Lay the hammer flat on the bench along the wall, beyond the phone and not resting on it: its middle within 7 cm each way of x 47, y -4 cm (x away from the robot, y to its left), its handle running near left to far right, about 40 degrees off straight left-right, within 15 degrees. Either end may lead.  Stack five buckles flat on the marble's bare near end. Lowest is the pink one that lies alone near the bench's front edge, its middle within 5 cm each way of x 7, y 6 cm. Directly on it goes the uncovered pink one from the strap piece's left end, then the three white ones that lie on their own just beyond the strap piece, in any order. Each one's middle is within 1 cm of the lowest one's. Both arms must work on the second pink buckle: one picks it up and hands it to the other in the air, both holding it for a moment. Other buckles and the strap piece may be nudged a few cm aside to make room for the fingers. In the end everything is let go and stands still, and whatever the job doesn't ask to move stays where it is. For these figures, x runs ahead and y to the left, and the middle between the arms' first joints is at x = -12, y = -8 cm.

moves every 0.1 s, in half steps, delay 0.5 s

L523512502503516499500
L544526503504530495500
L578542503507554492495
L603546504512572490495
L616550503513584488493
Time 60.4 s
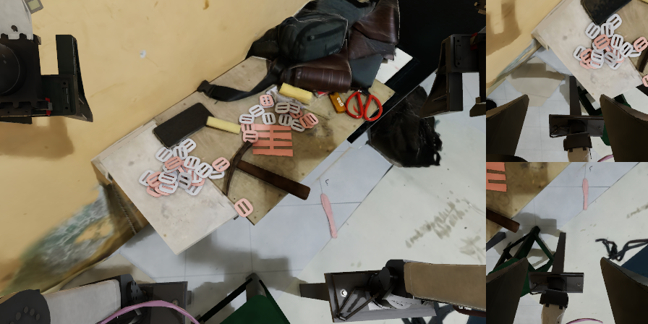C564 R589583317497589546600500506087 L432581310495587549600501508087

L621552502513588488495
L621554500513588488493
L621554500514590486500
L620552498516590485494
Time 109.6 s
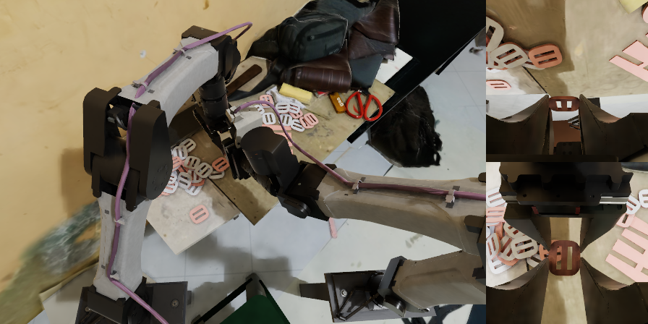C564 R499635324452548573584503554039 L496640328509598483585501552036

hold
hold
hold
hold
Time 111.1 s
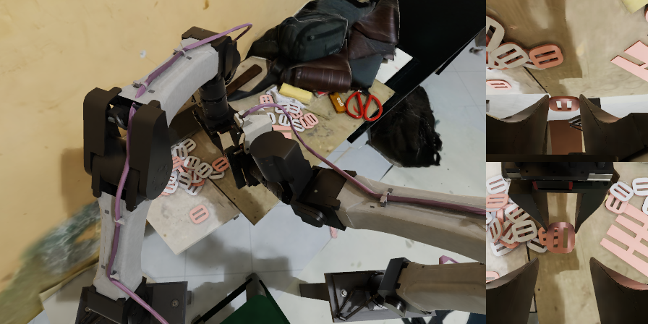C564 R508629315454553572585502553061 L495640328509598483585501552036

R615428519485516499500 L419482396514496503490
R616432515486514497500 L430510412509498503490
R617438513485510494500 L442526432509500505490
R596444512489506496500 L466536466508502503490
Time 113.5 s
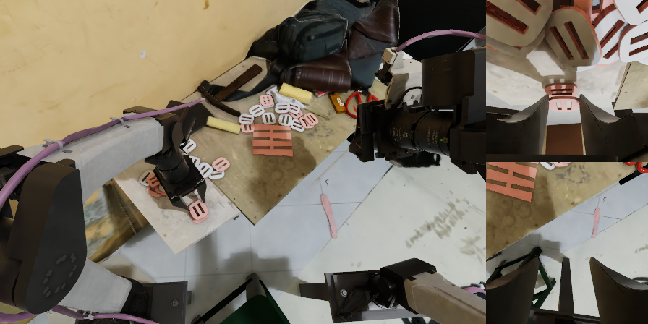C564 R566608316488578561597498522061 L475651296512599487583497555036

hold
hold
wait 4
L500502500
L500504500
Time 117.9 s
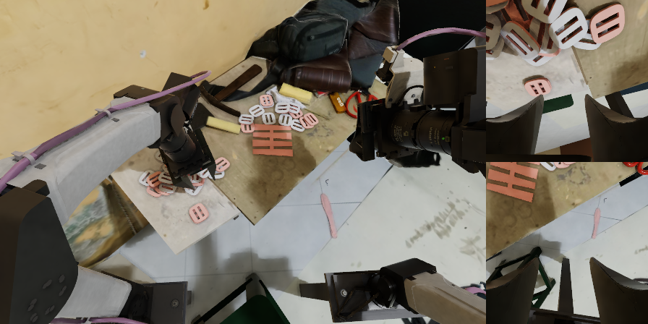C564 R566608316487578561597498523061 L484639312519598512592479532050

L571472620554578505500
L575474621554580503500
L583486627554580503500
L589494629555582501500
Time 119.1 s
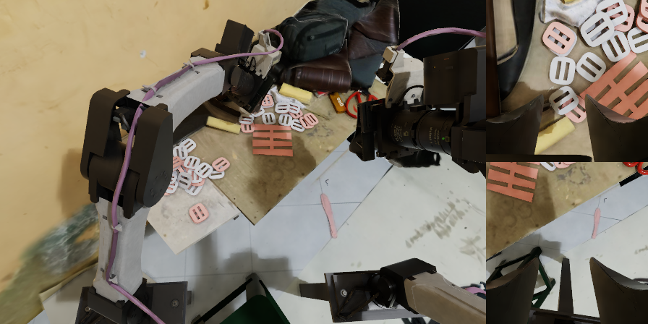C564 R566608316487578561597498523061 L514642369550575544567499426050

L501518503501506498500
L500512500
L500508500
L502504501
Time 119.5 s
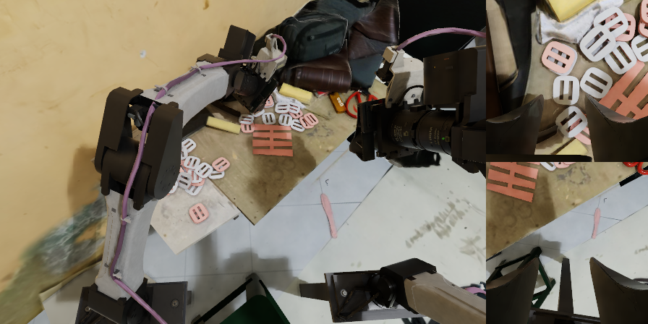C564 R566608316487578561597498523061 L517646372555571544561502421050

L501504498
L503504499
L501504498
L500504500
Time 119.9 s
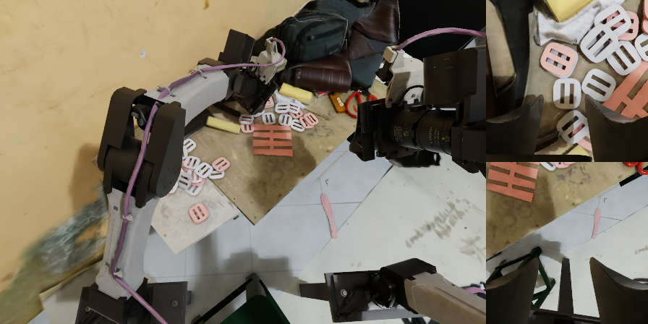C564 R566608316487578561597498523061 L517647373555571544560502420050

L503504499
L503504499
L500504500
L501504498
L503504499
L501504498
L501504498
L501504498
L501504498
L501504498
L500504500
L500504500
L500504500
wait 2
L500508500
L498514499496500499500
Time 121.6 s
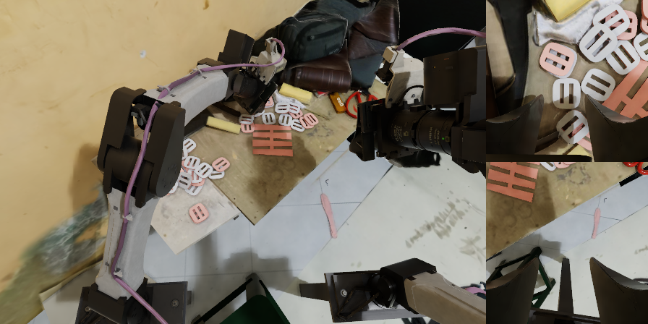C564 R566608316487578561597498523061 L517647373556570543559502420050

L499514497
L499516497
L499514497497500501500
L501512498
L499514497496500500500
L499514497
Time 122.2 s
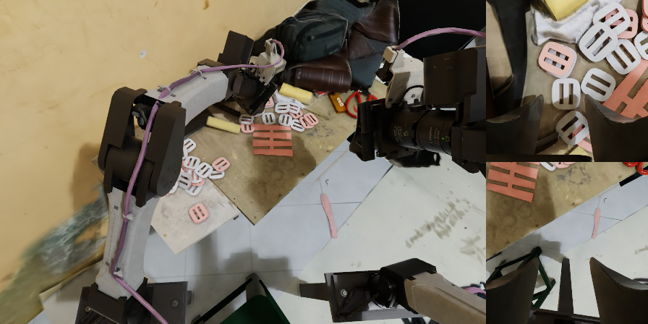C564 R566608316487578561597498523061 L516649372557571542559501419050

L501512498
L499512497497500501500
L499514497
L501514498497500501500
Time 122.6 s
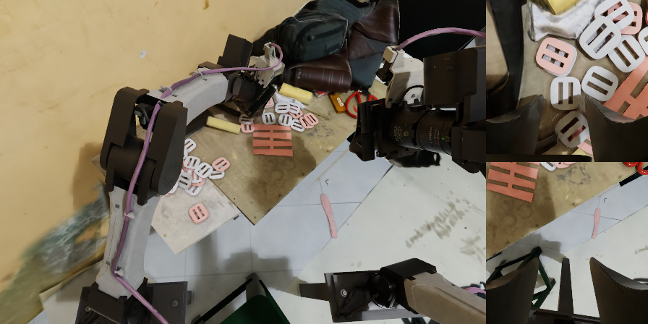C564 R566608316487578561597498523061 L516651372556572541559500419050

L499516497495500502500
L499522497
L500500500500500500500
hold
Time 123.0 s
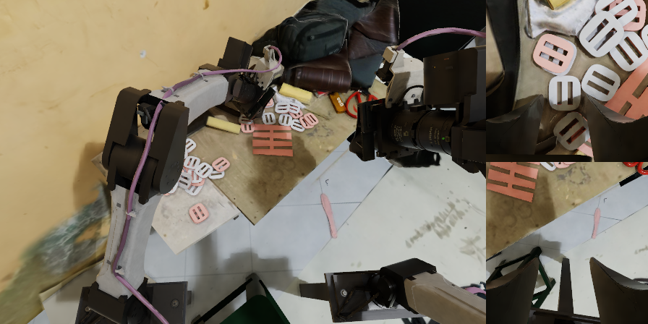C564 R566608316487578561597498523061 L516653372556572540559499419050

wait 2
L500502500500500500460
L500502500500500500460
L500502500500500500465
L500502500500500500465
L500502500500500500465
hold
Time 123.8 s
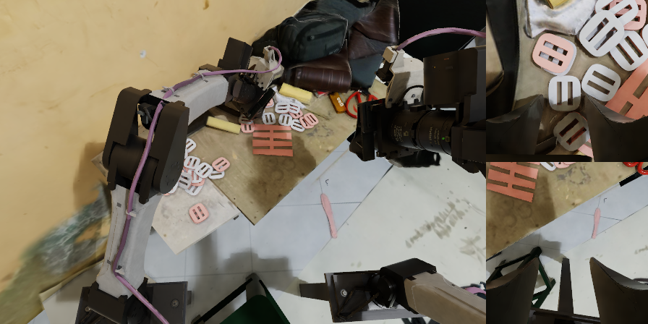C564 R566608316487578561597498523061 L516653372556572540559499419036

hold
hold
hold
L500486500503500499490
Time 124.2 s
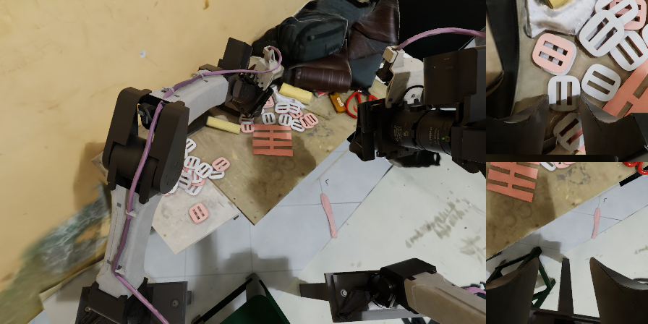C564 R566608316487578561597498523061 L516653372556572540559499419037

L501472503505500498490
L502450505508500496490
L502430507512500496490
L498406495512498496490
L492384482510496495490
L472382438512488496490
L454392404513480494490
L443412379510474495490
L440428373508472495490
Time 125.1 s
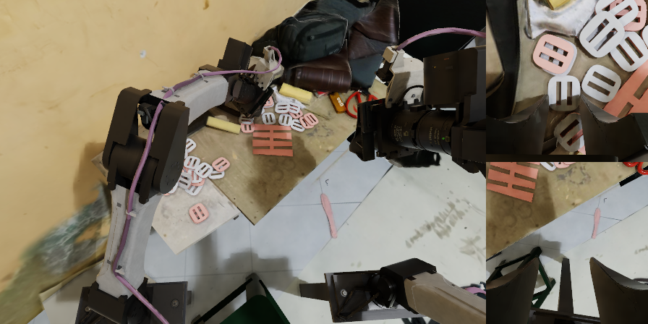C564 R566608316487578561597498523061 L516652371556572540559499419037

L439442371506470496490
L442448370506470496490
L445448371508468496490
L442450374508468495490
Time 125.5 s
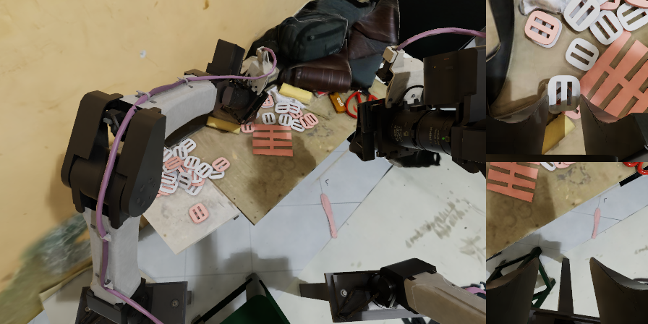C564 R566608316487578561597498523061 L508643356555571545563500422037

L441458376508468495490
L439468377508468495490
L438486373506470496490
L436498374506470496490
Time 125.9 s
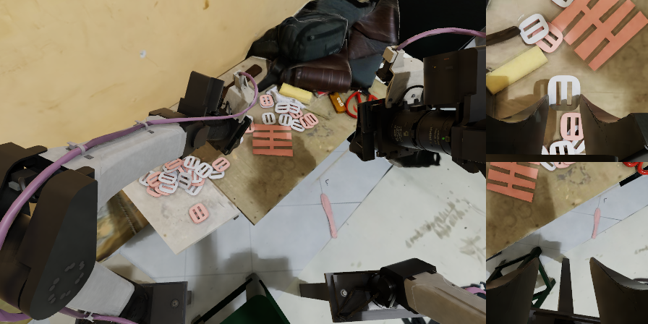C564 R566608316487578561597498523061 L497640331548572551573500431037

L445502394506474496490
L454502417506476496490
L474512461506482496490
L488524491505488498490
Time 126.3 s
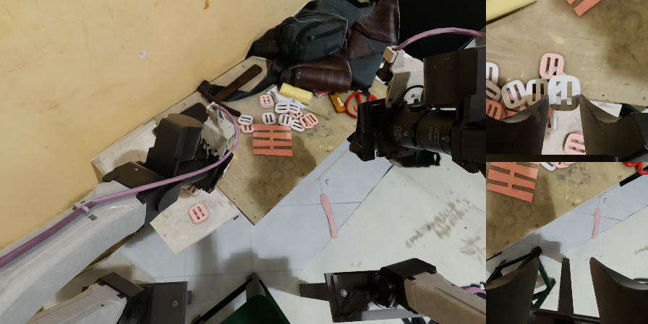C564 R566608316487578561597498523061 L487638308542570557580500440037

L496530505503494497490
L497532501
L500524500
L499516502503498499490
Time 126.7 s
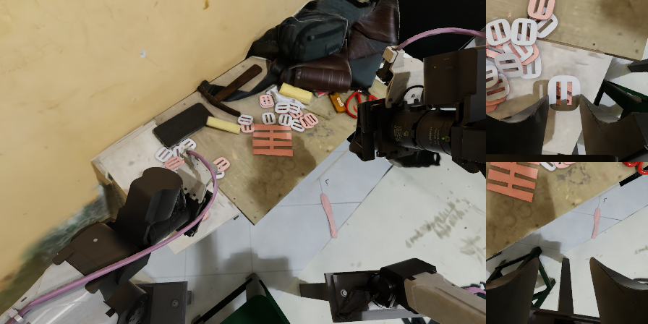C564 R566608316487578561597498523061 L479640291539569561585500447037

L501504503
L501496503
L502490505
L502490505505498498490
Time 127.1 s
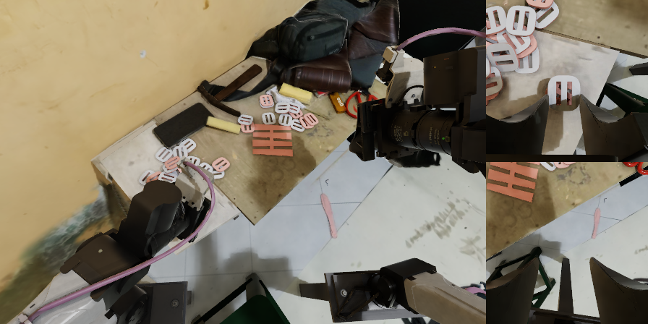C564 R566608316487578561597498523061 L479647291538569562585500448037

L502490505
L500490504
L502490505
L502490505
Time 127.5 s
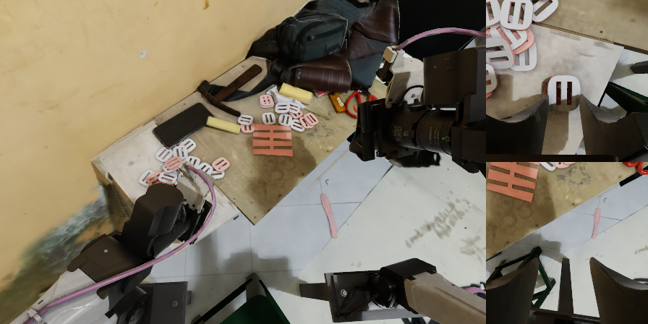C564 R566608316487578561597498523061 L479649291538569562585500448037

L502488505
L502488505
L502488505
L502488505
L502488505
L502490505
L500490506
L500490504
L500490504
L500492504
L500492504
L500492504
L500492504
L501492503
L500492504
L500492504
L500492504
L500492504
L502492505
L500492506
L500492506
L499498504502498501490
L497502503499498502490
L497506501
L496508500497498503490
L496510499495498502490
L496510499495498502490
L494508498497498503490
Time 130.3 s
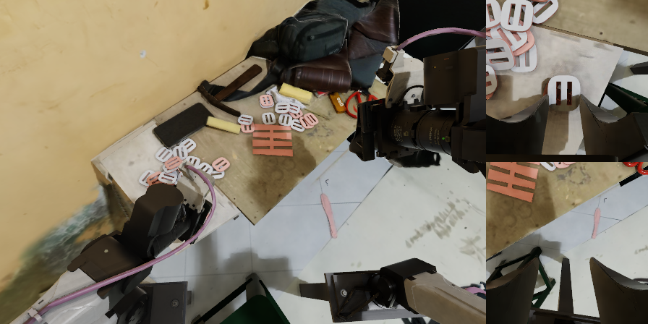C564 R566608316487578561597498523061 L479649291538569561585500448037

L494510498494498504490
L495512496494498504490
L500500500500500500490
hold
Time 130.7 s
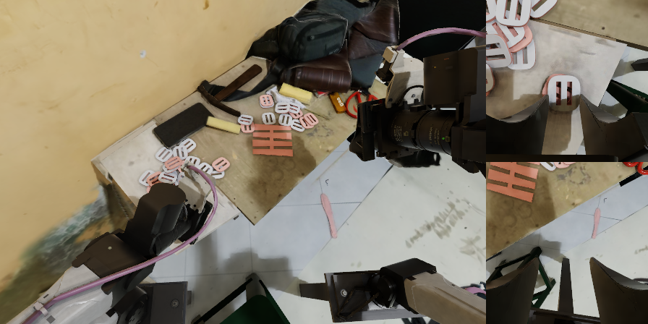C564 R566608316487578561597498523061 L479651290537572559585500448037

hold
hold
L500500500500500500516
L500500500500500500516
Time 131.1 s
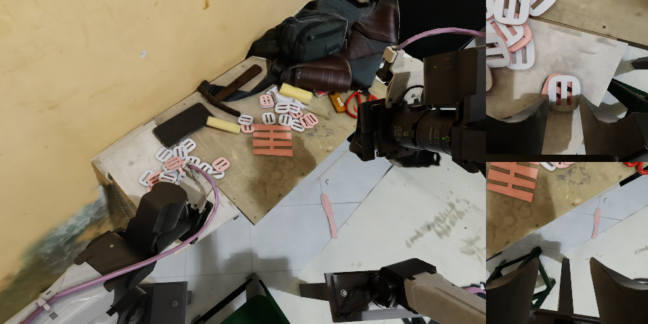C564 R566608316487578561597498523061 L479651290536572559585500448037

L500500500500500500514
L496502500
L496502500
L496502500
L496502500
L496502500
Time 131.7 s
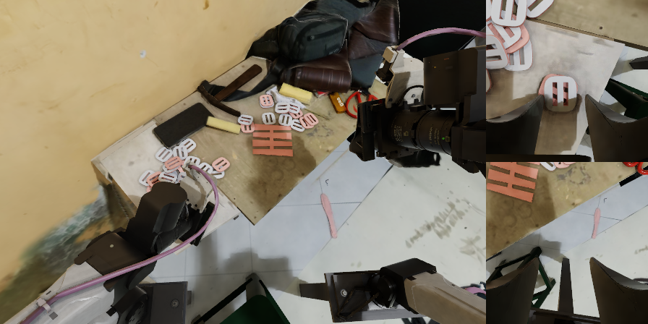C564 R566608316487578561597498523061 L479651290538572559585499447051

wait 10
L505484504506500496500
L509468510514500492500
L512450515520500486500
L515434518528502483500
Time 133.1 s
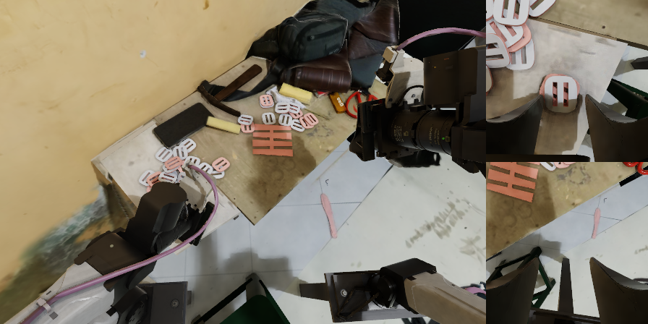C564 R566608316487578561597498523061 L479651290537572559585500447051

L520428522520498486500
L522428527509494493500
L547434569501482496500
L574434611502472494500
L586448632500464494500
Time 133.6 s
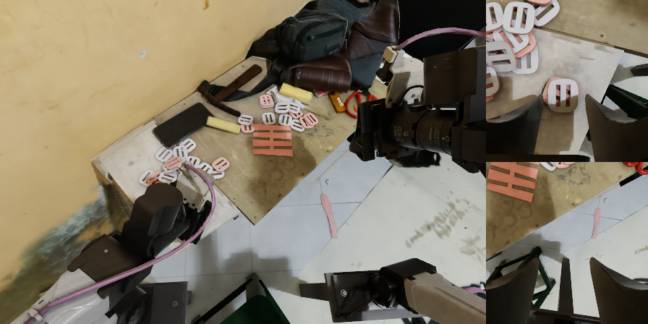C564 R566608316487578561597498523061 L480644293541562567585500448051

L582458635499458491500
L585452640503454491500
L591448645506454489500
L591452645506454489500
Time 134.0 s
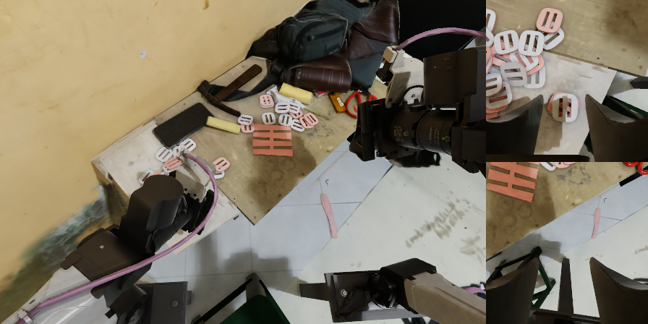C564 R566608316487578561597498523061 L485639301536563569588501453051

L589460640503454491500
L590468638503456491500
L592472638506456489500
L592484637506460489500
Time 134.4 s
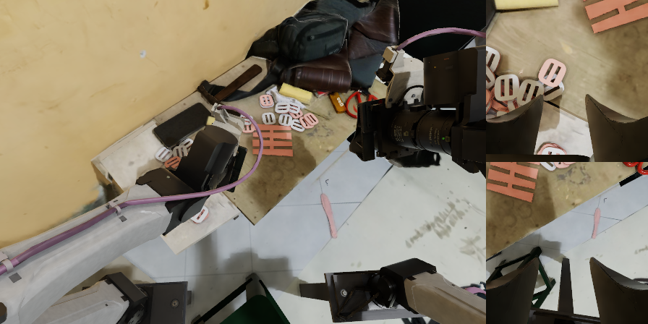C564 R566608316487578561597498523061 L497637322520567571596502471051

L592496632508462490500
L579500608508468490500
L565500584508474490500
L546508555508486490500
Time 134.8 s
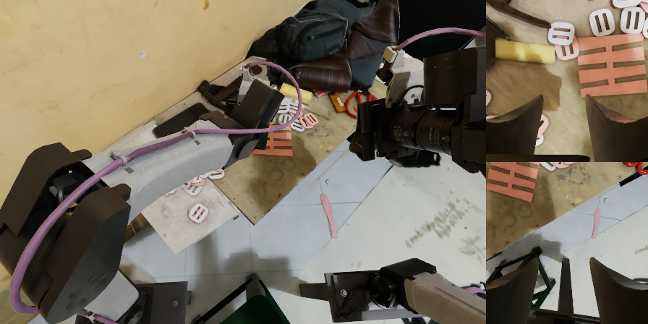C564 R566608316487578561597498523061 L509636344503570571600503492051

L533518538508494490500
L521530523505498491500
L523534519503500492500
L517534513
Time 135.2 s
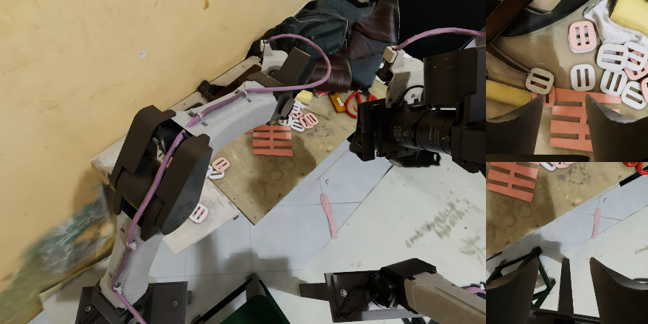C564 R566608316487578561597498523061 L520640362491571570600504508051

L511536510
L510526508
L509520505
L509516503
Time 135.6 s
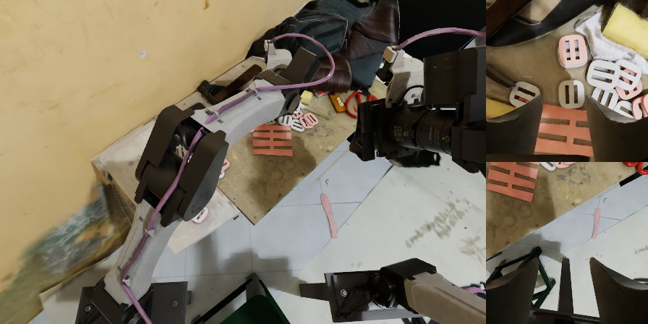C564 R566608316487578561597498523061 L523644367492569571599501510051

L509516503
L510514502
L510514502
L510514502
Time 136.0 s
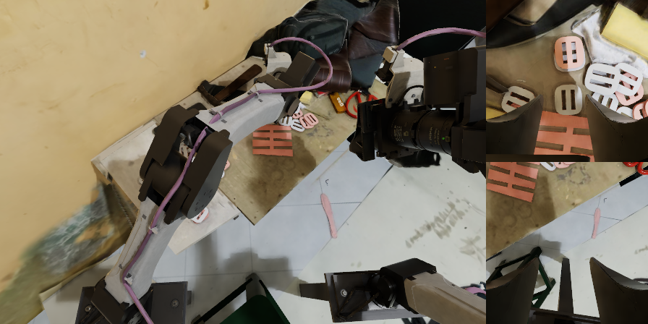C564 R566608316487578561597498523061 L523646368492570571599501510051

L509514503
L509514503
L508512501
L508508503
L508506503
L508506503
L508506503
L508506503
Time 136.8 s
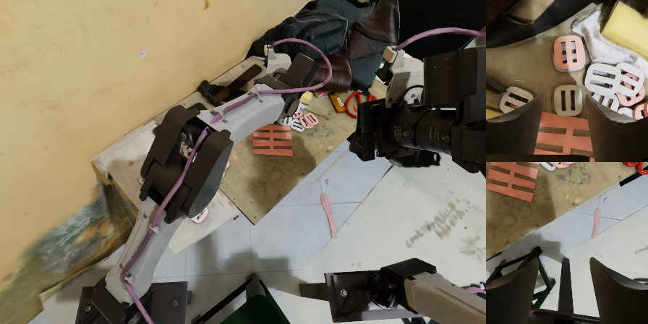C564 R566608316487578561597498523061 L523647368492570571599501510051

L508506503
L508506503
L506502502
L506496502
L506492502
L504494501
L504494501
L504494501
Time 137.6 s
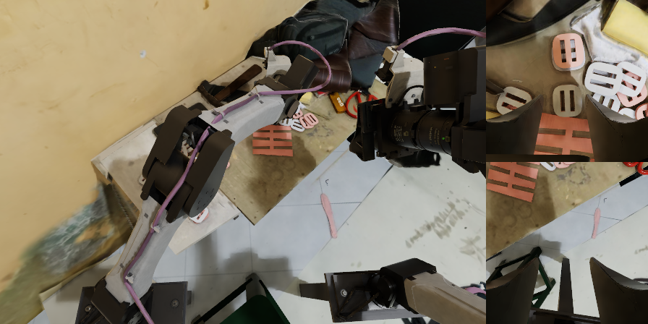C564 R566608316487578561597498523061 L524649367493571571599501510051

L504494501
L504494501
L504496501501502498500
L506500500499504497500
L505504498
L506506496496504499500
L501512496
L500516496495502502500
L498518495
L497518497
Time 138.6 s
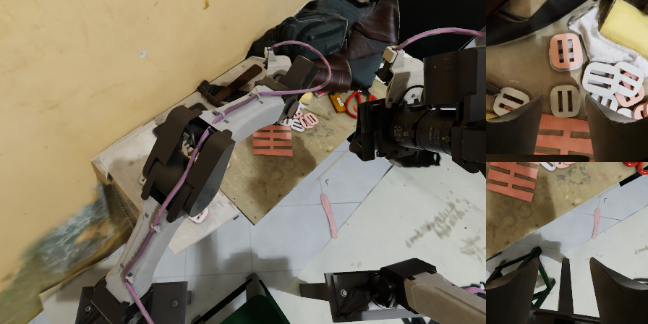C564 R566608316487578561597498523061 L524649368494570571600499509051

L497516497497500503500
L495514496
L495516496497500503500
L495518496
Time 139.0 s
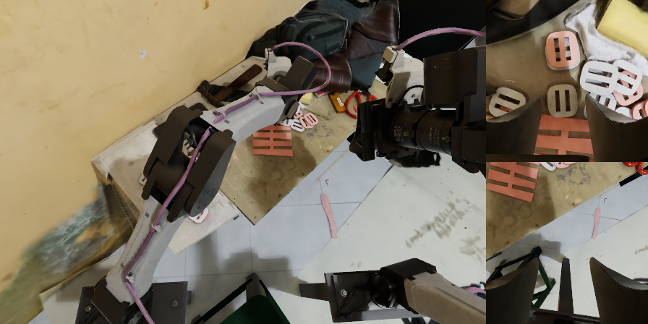C564 R566608316487578561597498523061 L525651367495572570600499508051

L495518496497500503500
L495520496496500505500
L494526493494500504500
L494528493494500504500
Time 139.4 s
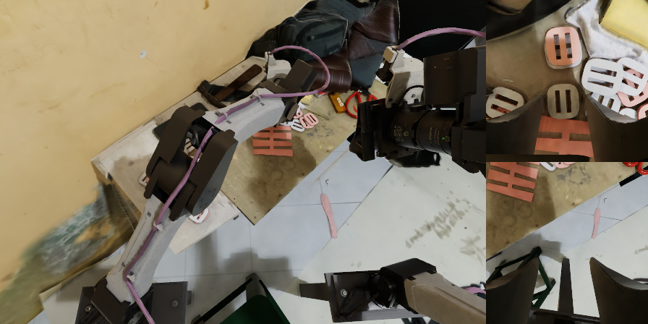C564 R566608316487578561597498523061 L525653367495572569600500508051

L500500500500500500500
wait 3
L500502500500500500460
L498502499500500500460
L498502499500500500464
L498502499499500502464
L498502499499500502464
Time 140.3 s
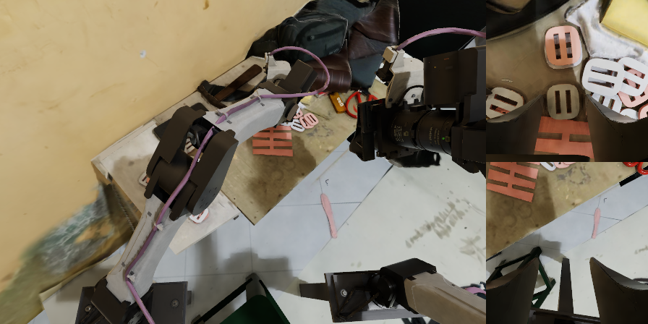C564 R566608316487578561597498523061 L525653367495572569600499508044

hold
hold
hold
hold
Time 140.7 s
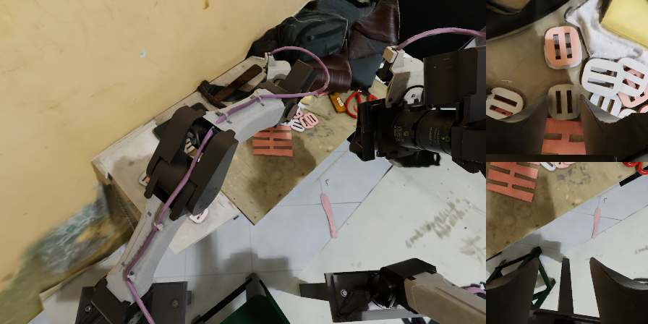C564 R566608316487578561597498523061 L525653367495572569600499508037

L500486500503500499490
L501470503503500497490
L502450505507500494490
L506430507512500492490
L500406496512502492490
L491384484509506493490
L468382448511516493490
L450394415511524493490
L432416390510532497490
L427434379507536498490
L425446374506540500490
L428452373506542500490
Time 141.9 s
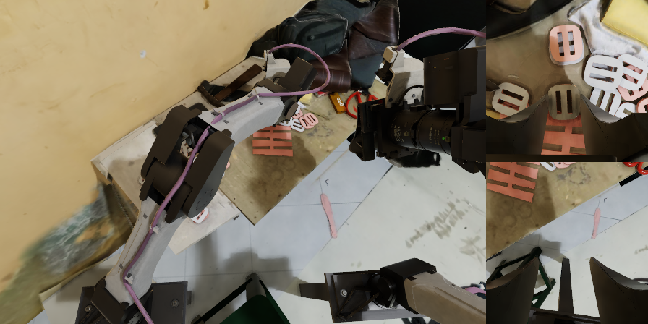C564 R566608316487578561597498523061 L523647364497572570600498507037

L430454372506542500490
L431456374507542498490
L431462374507542498490
L433470375508542496490
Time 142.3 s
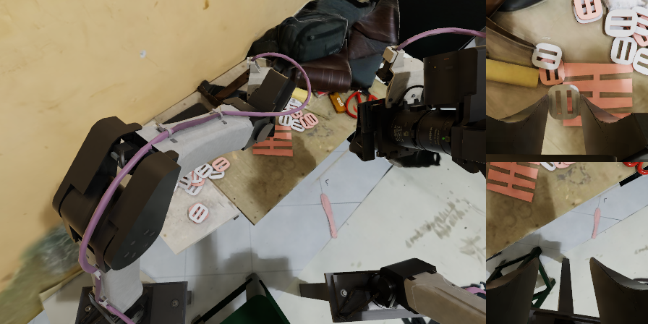C564 R566608316487578561597498523061 L508640341509571570599498490037

L434486373507540498490
L433502369506540500490
L445510388506534500490
L457510409507530498490
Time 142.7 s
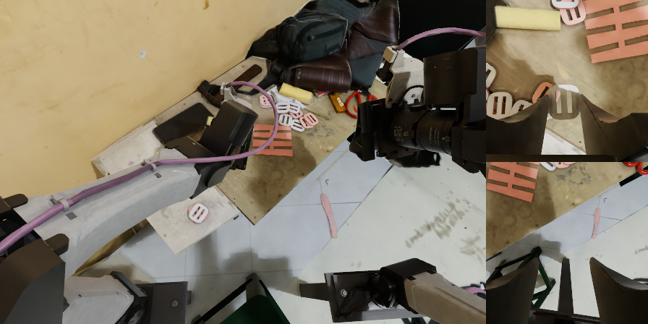C564 R566608316487578561597498523061 L493636319521570568596498472037

L480522450505524498490
L498534476505520498490
L508538490503516499490
L507540492501514498490
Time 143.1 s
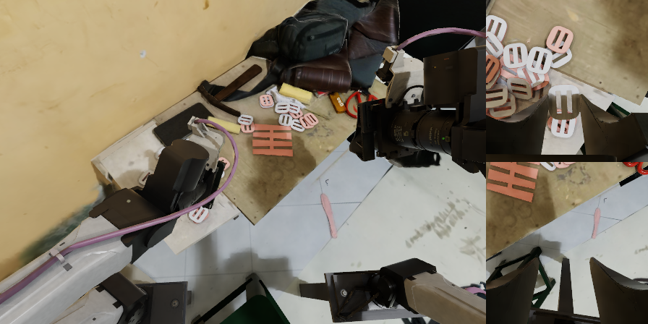C564 R566608316487578561597498523061 L482637300529570565591499460037

L507532494503510499490
L505524493503510499490
L505512493503508499490
L506502496503508499490
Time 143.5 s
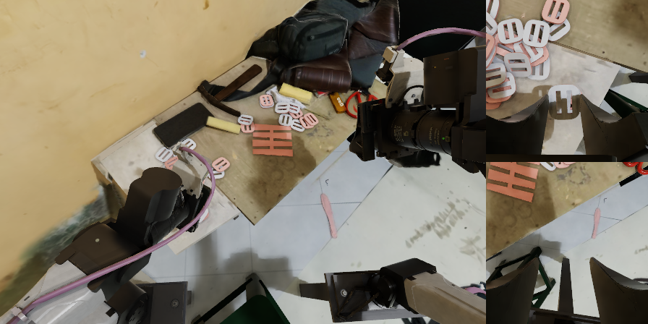C564 R566608316487578561597498523061 L479642295535568564588499452037

L505498498503506497490
L506496500505506498490
L506496500505506498490
L504496500503506497490
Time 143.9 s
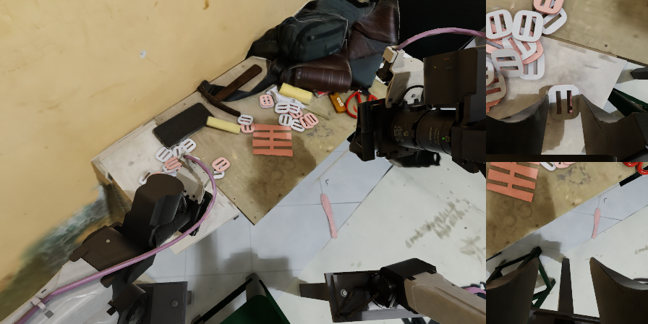C564 R566608316487578561597498523061 L479647294536569563587499450037

L503496497503506497490
L505496498503504497490
L505496498503504499490
L505496498503504499490
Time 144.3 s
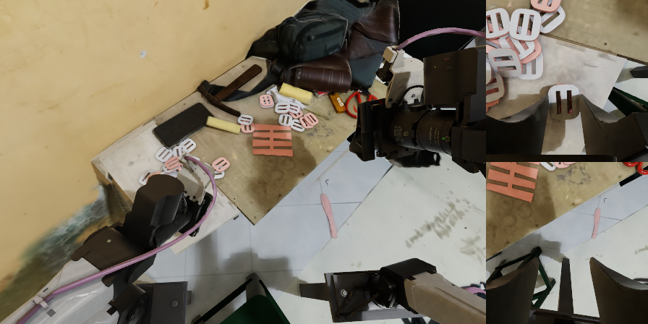C564 R566608316487578561597498523061 L479647294537569562587499450037

L505496498505504498490
L505494498505504498490
L505496498505504498490
L504496500
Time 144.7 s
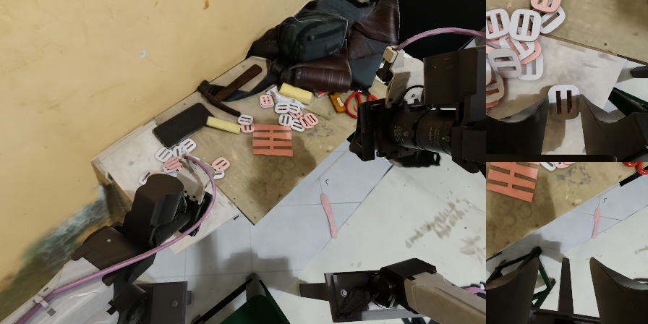C564 R566608316487578561597498523061 L479647294537569562586499450037

L504496500
L505494498503504499490
L505494498505504498490
L504494500505504498490
L504494500505504498490
L505496498
L505496498503504499490
L505496498
L504494500505504498490
L504492500505504498490
L504494500505504498490
L507494498505506498490
L508496496504508500490
L508496496504510500490
L510496495504512500490
L509500493503510499490
L507506492498508499490
L507508492498508499490
L505510491497508501490
